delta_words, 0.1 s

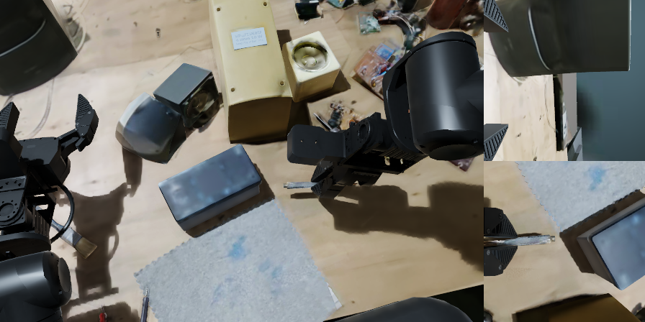R 145 755 237, -21 98 2, 4 -1 100, 10. L -333 657 364, -14 29 95, 99 1 14, 108. Camera 813, 0 94 35, 100 0 0

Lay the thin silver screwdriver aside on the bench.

R right 1 down 18 near 2 tipaway 0 close 10
